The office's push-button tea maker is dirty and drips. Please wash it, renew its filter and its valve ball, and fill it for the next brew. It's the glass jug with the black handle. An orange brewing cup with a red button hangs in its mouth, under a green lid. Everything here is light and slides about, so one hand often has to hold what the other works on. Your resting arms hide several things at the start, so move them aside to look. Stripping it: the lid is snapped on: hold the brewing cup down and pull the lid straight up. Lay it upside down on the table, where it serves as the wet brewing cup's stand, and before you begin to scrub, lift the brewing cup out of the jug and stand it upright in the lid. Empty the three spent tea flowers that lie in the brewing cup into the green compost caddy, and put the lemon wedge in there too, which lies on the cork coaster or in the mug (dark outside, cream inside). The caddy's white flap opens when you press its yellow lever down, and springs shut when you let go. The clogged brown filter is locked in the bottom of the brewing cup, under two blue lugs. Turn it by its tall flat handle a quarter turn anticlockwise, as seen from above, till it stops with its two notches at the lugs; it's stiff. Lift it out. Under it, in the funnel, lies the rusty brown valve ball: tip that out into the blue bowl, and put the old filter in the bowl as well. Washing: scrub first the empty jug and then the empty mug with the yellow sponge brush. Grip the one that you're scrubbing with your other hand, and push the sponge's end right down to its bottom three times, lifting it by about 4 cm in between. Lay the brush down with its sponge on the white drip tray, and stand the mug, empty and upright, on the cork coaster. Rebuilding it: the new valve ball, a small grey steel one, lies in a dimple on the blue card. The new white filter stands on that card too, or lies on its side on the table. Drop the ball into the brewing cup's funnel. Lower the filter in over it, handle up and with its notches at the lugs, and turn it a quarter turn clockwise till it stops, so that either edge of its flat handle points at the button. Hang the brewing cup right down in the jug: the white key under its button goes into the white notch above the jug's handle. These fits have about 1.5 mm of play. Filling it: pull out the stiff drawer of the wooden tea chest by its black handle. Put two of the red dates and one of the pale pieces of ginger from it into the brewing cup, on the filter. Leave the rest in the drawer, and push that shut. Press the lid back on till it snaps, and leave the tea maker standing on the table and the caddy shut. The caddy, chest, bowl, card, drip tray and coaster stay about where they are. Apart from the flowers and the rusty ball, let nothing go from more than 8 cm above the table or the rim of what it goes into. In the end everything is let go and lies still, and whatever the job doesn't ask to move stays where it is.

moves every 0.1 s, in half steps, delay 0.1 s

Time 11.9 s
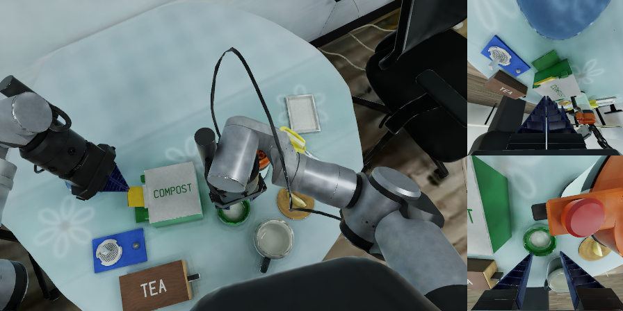C568 R503702299501600500595499530053e560636280 L437683302538592486533501595004e410613250

R546492505500568500500
R544492504500568500500e552494498
R544492504500568502500e557488501
R543492508502566500500
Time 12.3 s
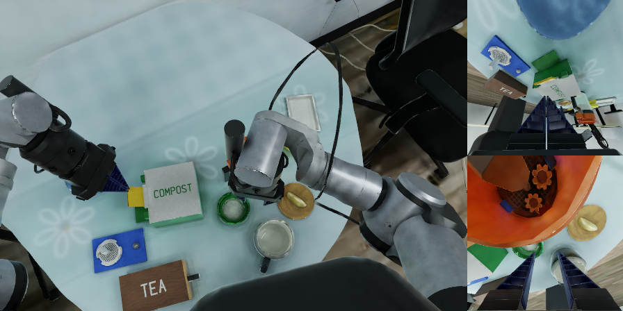C568 R512700300501600500597499478048e569637278 L437683302538592486533501595004e410613250

R540494504500566500500
R540494504500568500500
R538494505500568500500e546494490
R536496503500568500500e547488493
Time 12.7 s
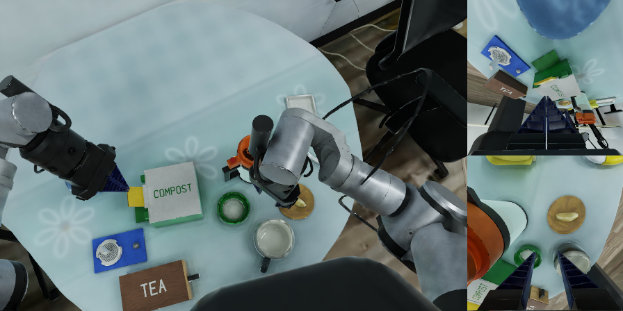C568 R520699301500600500573500432048e578638275 L437683302538592486533501595004e410613250

R535498507502568500500
R532498504500568502500
R534498502500568500500
R533500502500568500500e536494488
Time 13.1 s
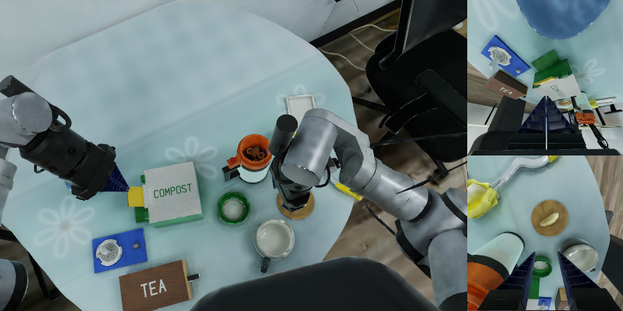C568 R527698302500600500530500404048e586638272 L437683302538592486533501595004e410613250

R531500501500568500500e537488490
R530500503500566500500
R527500500500568500500
R531500501500568500500
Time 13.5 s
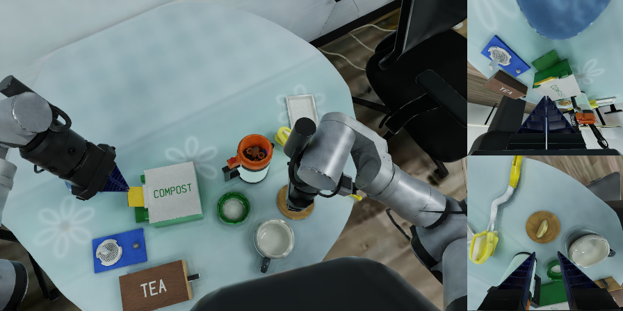C568 R534698303500600500478500403048e591638268 L437683302538592486533501595004e410613250

R527500500500568502500e526494488
R523502499500554500500e526484496
R518502500500536498500
R506502499500518500500
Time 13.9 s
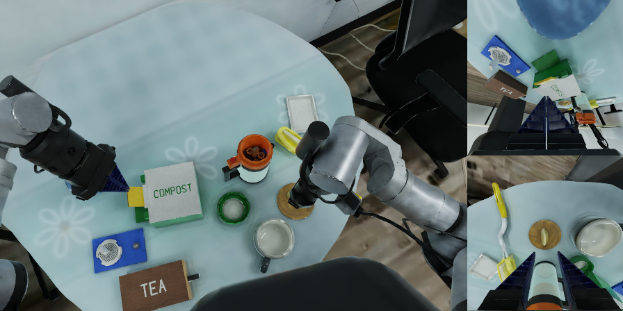C568 R539698303500600500438500422048e595638266 L437683302538592486533501595004e410613250

hold
hold
hold
R500520500500498500500
R500542500500496500500
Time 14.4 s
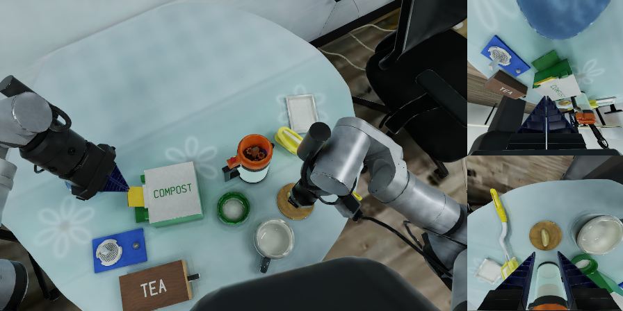C568 R539699304500600500434500425048e596638265 L437683302538592486533501595004e410613250

R501562496
R500572498498498500500e505500495
R503558497e506496501
R506540499
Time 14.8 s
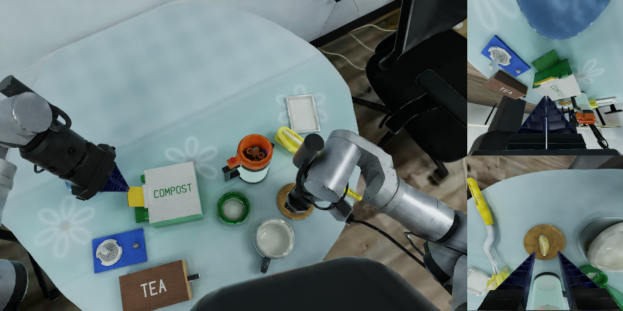C568 R539711303499600500436499423048e596640263 L437683302538592486533501595004e410613250

R501520502500498500461
R500508498500500500461
R500502500500500500475
R500500498500500500494
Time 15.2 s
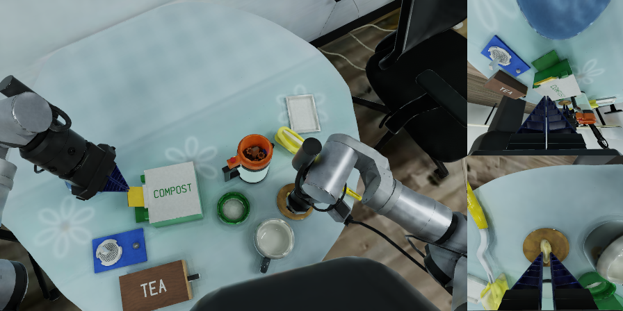C568 R539714304500600500436500423014e596640263 L437683302538592486533501595004e410613250

R500500498500500500495
R500500500500500500495
hold
R502502500500500500504
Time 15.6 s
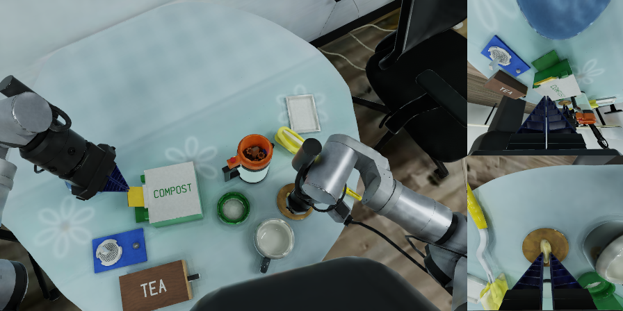C568 R539714303499600500436500423014e596640263 L437683302538592486533501595004e410614249

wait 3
L502510499
L504520499
L510538494500498500500
L510550492
R500482500 L498550489
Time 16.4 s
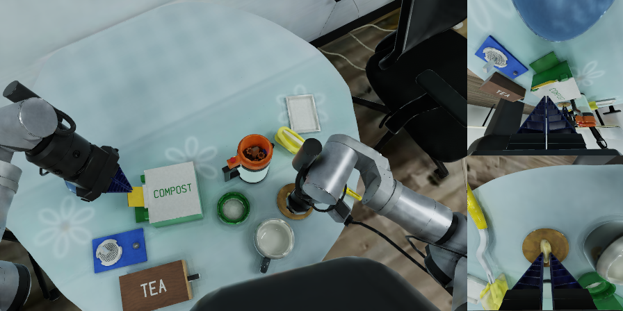C568 R539714303500600500436500423013e596640263 L438688303538592487532500595004e410616249

R500464500e510478517 L483546492
R462444503501492502500e489476536 L485550492
R427434503501482502500 L493556494
R395436501503476505500 L501546494
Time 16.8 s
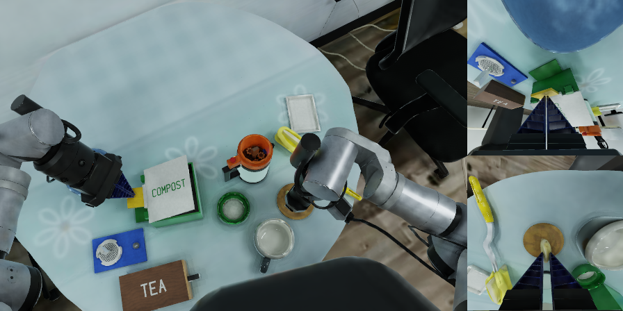C568 R535707303499600500439499421013e594637267 L437697302539591488532499595004e413619249

R385442501502474507500 L506536493
R381446498502472507500e420474557 L504522493
R382446502503474505500e418464558 L500514492
R380448504503472505500 L501508494
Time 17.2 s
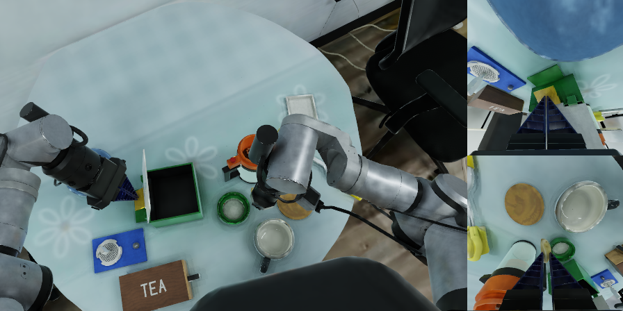C568 R512695303495600500455498411013e579634278 L437702302538592488532500595004e415621250

R380450502502472507500 L501506496
R379470506502468507500 L501506496
R376488511504464507500e403464520 L501504496
R379518514504462509500e405470508 L503504497
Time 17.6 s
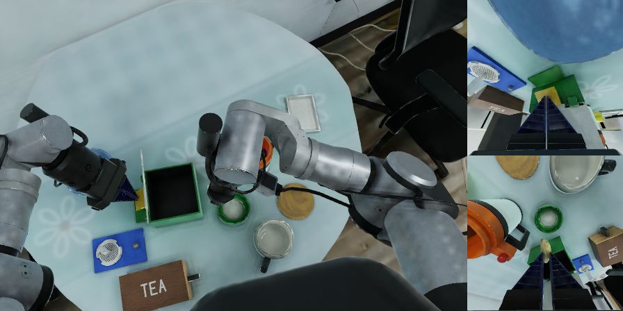C568 R486687303489599500477498403013e559628284 L437702302538592487531500595004e415621251

R386538522504460509500 L503504497
R418544517501470504500 L503504497
R443538515501480504500 L503504497
R473522508500490502528 L503504497
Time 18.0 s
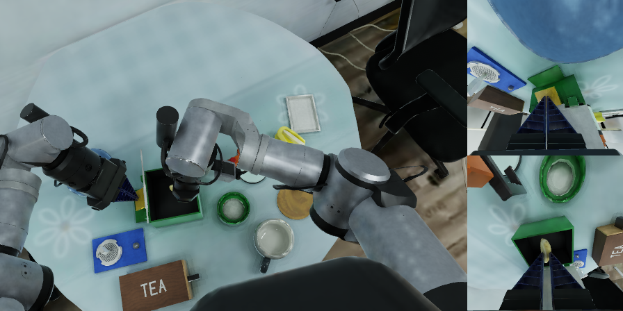C568 R465694307483599499504499400013e542624284 L437702302538592487531500595004e415621250

R493504502500498500528 L503502497
R498496501500500500517
hold
hold
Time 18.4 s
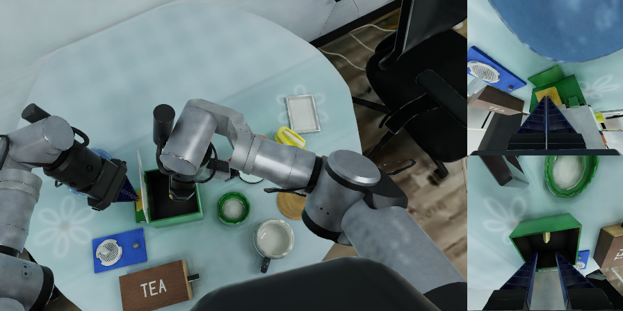C568 R463696308483598498506499400039e539624283 L437703302538592487532500595004e415621250

R497498497
R497498497
R504480499502498500500
R508462500504496499500
R536470505524478493540
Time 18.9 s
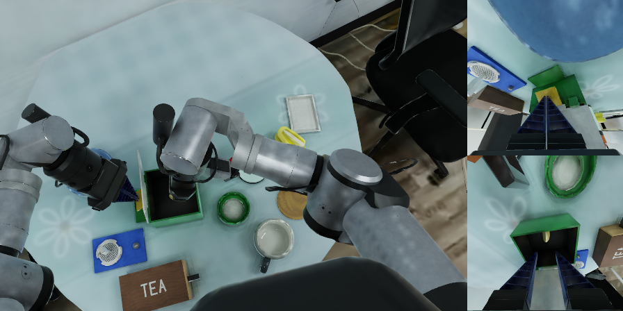C568 R464694307483599499506500400039e541624284 L437703302538592487532500595004e415621250

R559484504546460490540
R571498497550454489540
R568498492548452489531
R569498494548454487518
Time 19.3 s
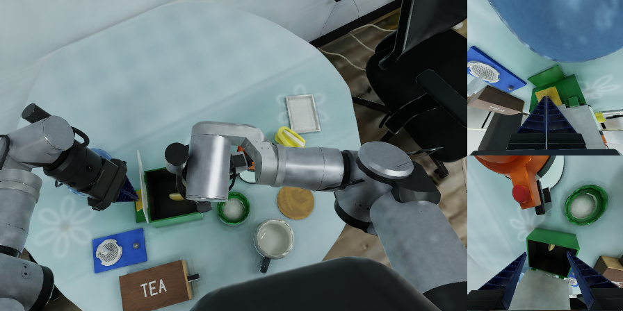C568 R476690310486596526533529410091e554624286 L437703302538592487532500595004e415621250

R569500494550454487506
R568500492550452487500
R568502490548452487500
R566502491546454487500
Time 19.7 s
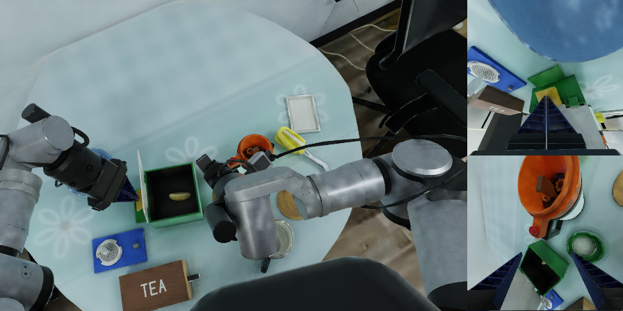C568 R490689312481581556562554443102e571623286 L437703302538592487532500595004e415621250

R568502492546454487500
R563502493546454487500e593502465
R563504493546456487500e592500459
R559504496546458487500
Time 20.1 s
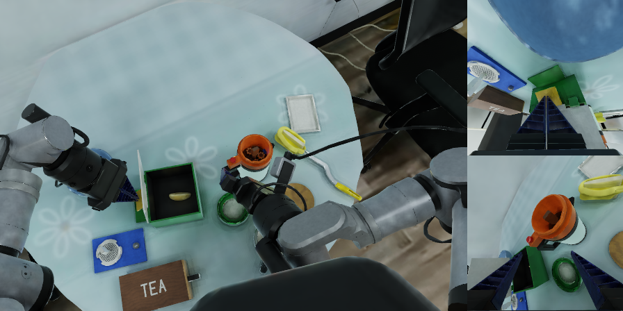C568 R503688313465558574579560491102e589621282 L437703302538592487532500595004e415621250

R555504501547458485500
R550504508547458485500
R549504512547458483500e563488451
R543504517549460483500e555494452
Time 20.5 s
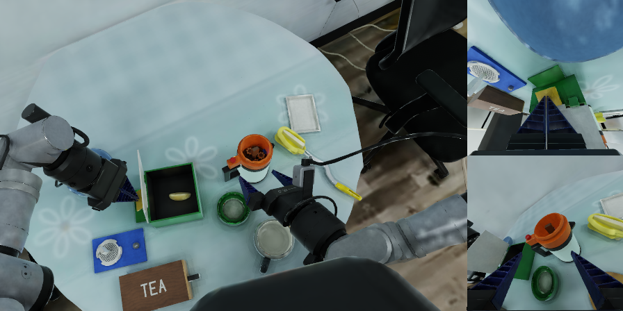C568 R512686314444533576579547538102e603618275 L437703302538592487532500595004e415621250

R542502521549462483500 Le498490501
R535498525551462484500 Le498490501
R530498528551462484500
R523498524541470485500e503504495
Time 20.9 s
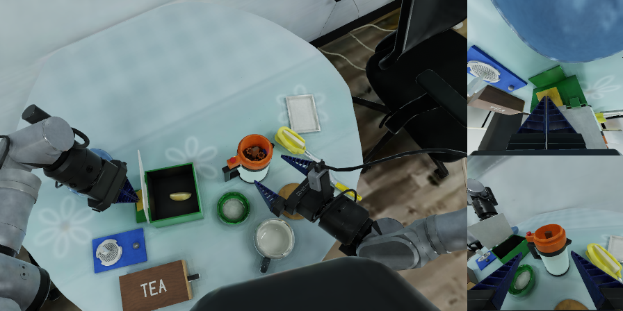C568 R519684318424513564565517574102e610616269 L437703301538591487531501595004e415620250

R515496522531478489500e504506493 L499498504
R511500513515490496500
R505502505
hold
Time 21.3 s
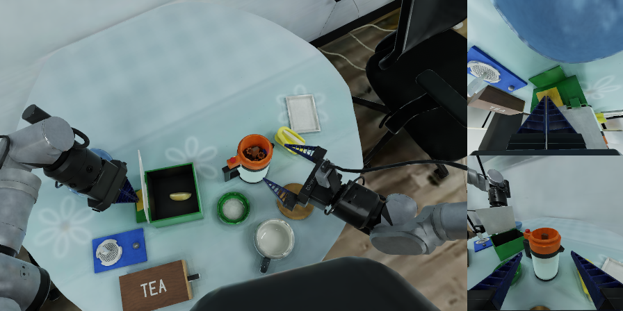C568 R521684321417507555555499583103e610617269 L437703301538592487532501595004e415620251

hold
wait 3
R484500508
R465502518500502500500
R450502529
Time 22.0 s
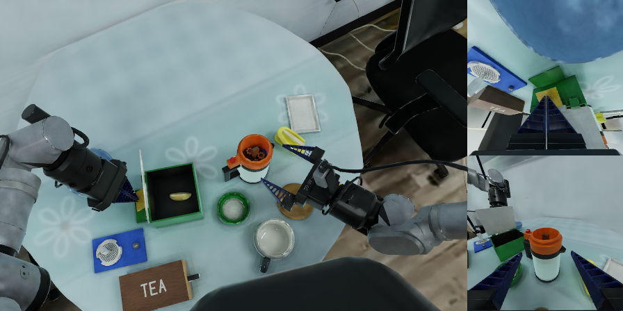C568 R519685322417507556556499583103e609618269 L437703301538592487532501595004e415620251

R444502534
R456500530
R470500522
R487500511500500500469
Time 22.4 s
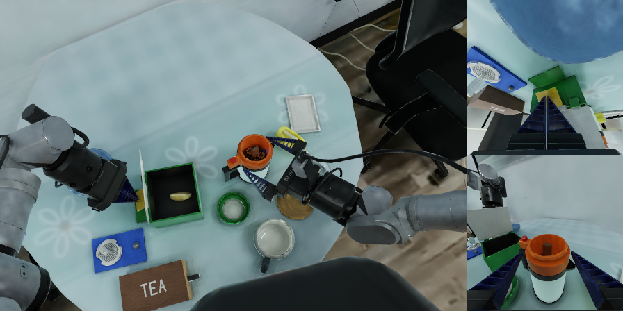C568 R510685327417507556556499583103e603622272 L437703301538592487532501595004e415620251

R495498505500500500469
R500500502500500500482
R500500502500500500487
R500500502500500500487
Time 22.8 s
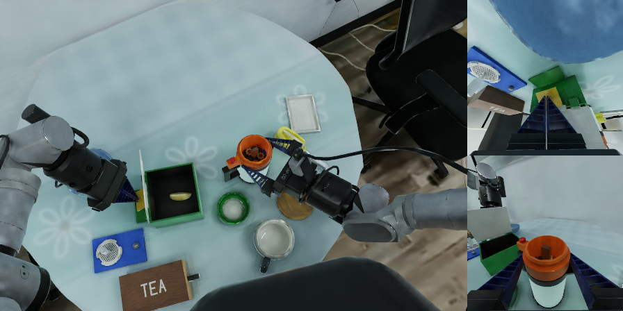C568 R509685328417507556556499583086e603621273 L437703301538592487532501595004e415620251

R500500502500500500487
R500482502
R500464502
R493430502502500499490
R487410501
R441418498525488492490
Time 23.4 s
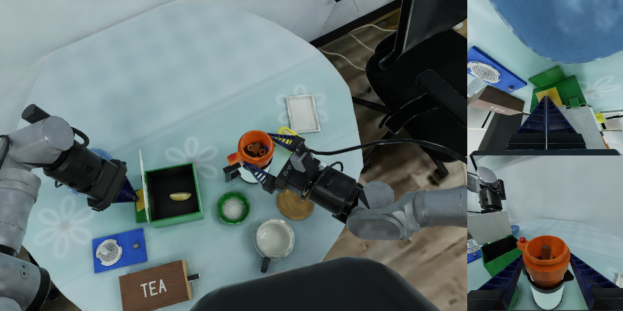C568 R509677329418508557557498582086e605617273 L437703301538592487532501595004e415620251

R397442494546478478490
R372470492552474473490
R369486495556474472490
R373510498558476473490e419546530
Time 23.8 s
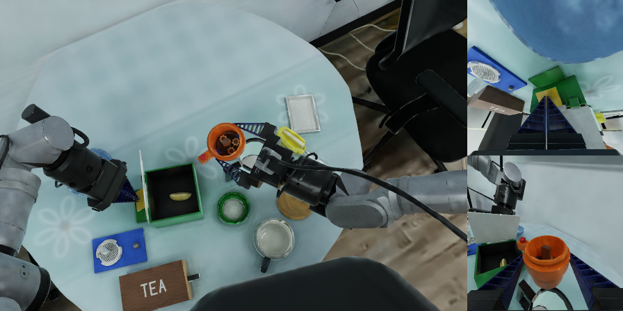C568 R488669327411506546540462583086e599617278 L437703301538592487532501595004e415620251

R379524500558478473490e412548524
R415526496558486473490
R444518493562490474490
R472514489563496476490
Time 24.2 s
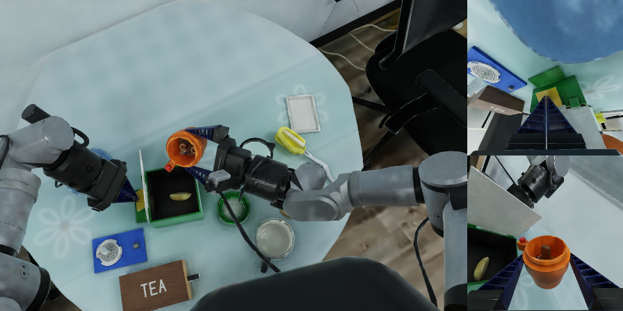C568 R467673325407508536517423561086e584625282 L437703301538592487532501595004e415620251

R487510485565500479490
R494510482560502480490
R492508482558500481490
R494506482556500481490
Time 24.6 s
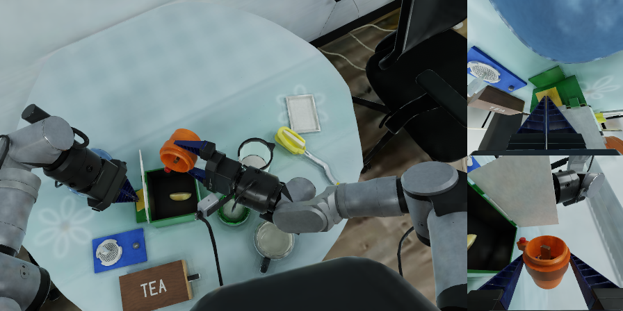C568 R464676322408506538501402518086e580631280 L437703301538592487532501595004e415620251

R494504482556500481490
R492502482551500484490
R492500482551500484490
R494500482551500484490
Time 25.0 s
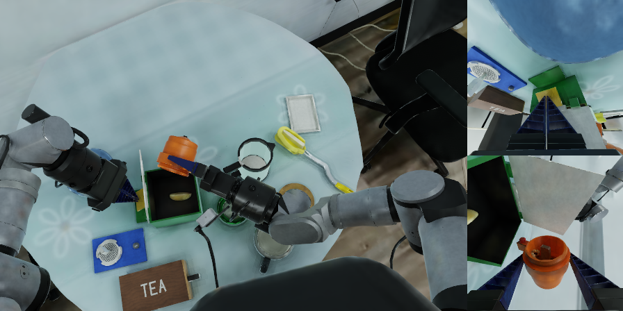C568 R462677318408503540486404476086e577635278 L437703301538592487532501595004e415620251

R494500482551500484490
R496500485540500487490
R497500489529500491490
R497498495515500496490
